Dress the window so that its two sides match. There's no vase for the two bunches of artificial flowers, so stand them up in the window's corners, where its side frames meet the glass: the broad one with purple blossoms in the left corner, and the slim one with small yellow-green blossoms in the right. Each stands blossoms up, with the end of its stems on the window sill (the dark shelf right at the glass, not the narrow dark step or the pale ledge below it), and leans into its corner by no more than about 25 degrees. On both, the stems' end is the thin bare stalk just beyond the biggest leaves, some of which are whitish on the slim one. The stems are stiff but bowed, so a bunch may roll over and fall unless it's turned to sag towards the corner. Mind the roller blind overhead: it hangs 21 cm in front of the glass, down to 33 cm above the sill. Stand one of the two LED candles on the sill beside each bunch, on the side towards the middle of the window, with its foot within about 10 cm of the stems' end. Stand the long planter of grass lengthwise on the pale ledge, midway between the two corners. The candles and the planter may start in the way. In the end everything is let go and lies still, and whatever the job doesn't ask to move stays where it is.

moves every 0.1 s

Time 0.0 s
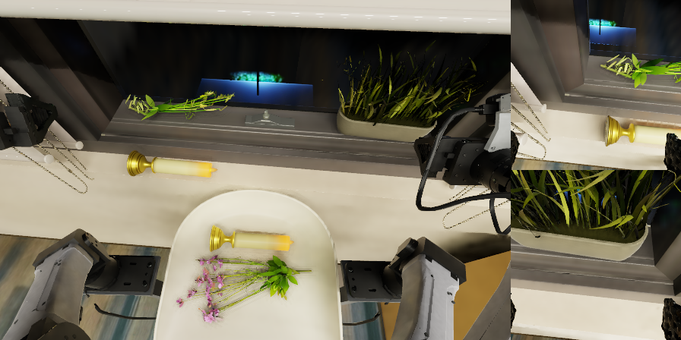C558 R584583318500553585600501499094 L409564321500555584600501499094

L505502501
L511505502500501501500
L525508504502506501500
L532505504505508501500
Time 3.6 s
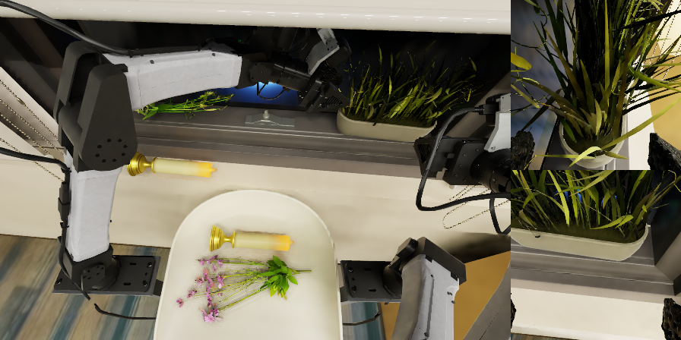C558 R584583318500553585600501499094 L549585355593536498499498400074

hold
hold
hold
hold
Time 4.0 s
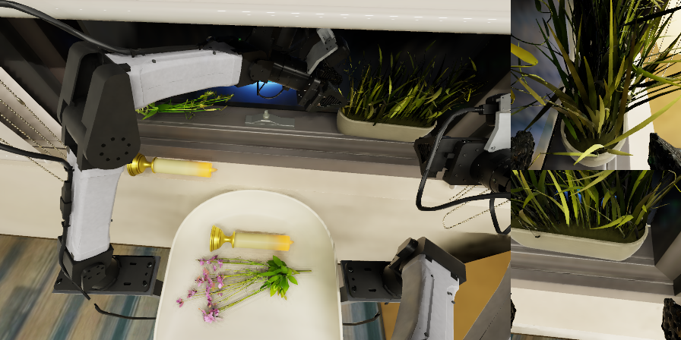C558 R584583318500553585600501499094 L549585356593537496497498400074

hold
hold
hold
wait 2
L508499501
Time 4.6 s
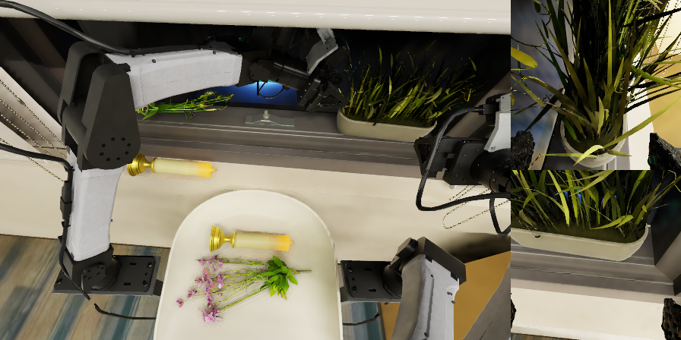C558 R584583318500553585600501499094 L549585356593536496497498400074

L515499501
L526502500
L531507500499499500500
L526509501
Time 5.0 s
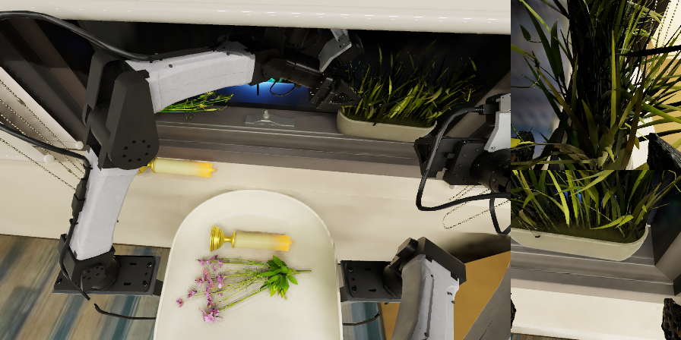C558 R584583318500553585600501499094 L556584356594535494493500400073

L522511501498496501500
L518510502498496502500
L519507502499495501500
L517508502498495501500
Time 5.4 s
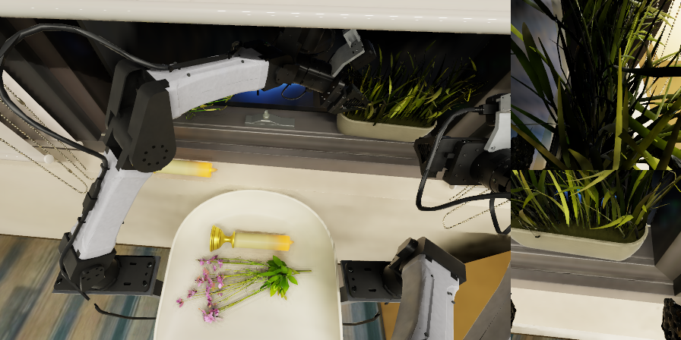C558 R584583318500553585600501499094 L562586355594534493493500400073

L513509503498495502500
L512507503498495502500
L511507503498495502500
L511507503498495502500
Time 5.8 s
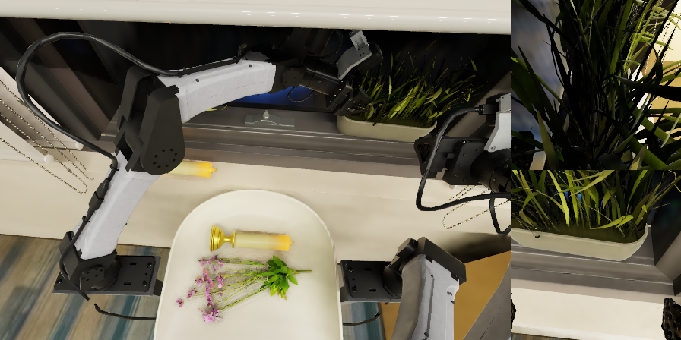C558 R584583318500553585600501499094 L565587355594535493493500400073

L511508503498495502500
L509508503498495502500
L506508503498495502500
L504507503498495502500
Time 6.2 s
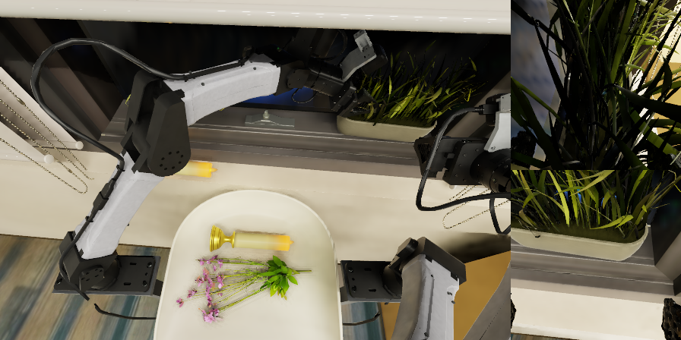C558 R584583318500553585600501499094 L567588355594535493493500400073

L503506504498495502500
L503506504498495502500
L503506503498495502460
L503506504498495502460
L503505502499497501460
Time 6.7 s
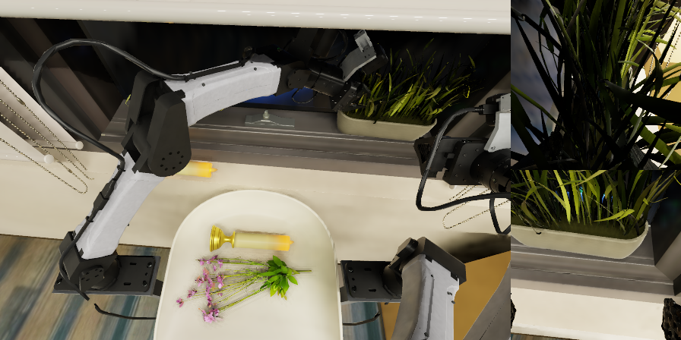C558 R584583318500553585600501499094 L567589355593535495495499400038

L502504501499498501463
L502504500499498501468
L501504500500499501469
L501504500500499500469
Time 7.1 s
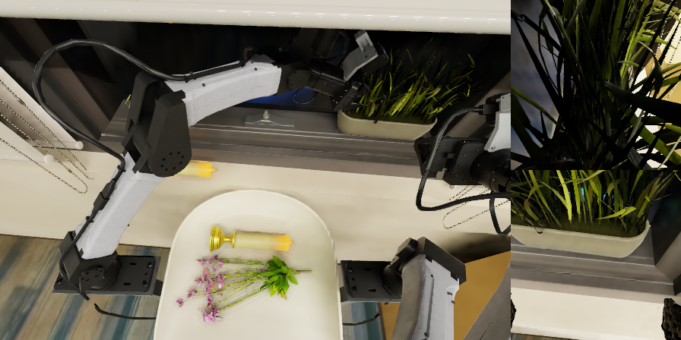C558 R584583318500553585600501499094 L568588356593535496496498400032

L501504500500500500469
L501504500
L500504500
L500504500
L500504500
L500504500
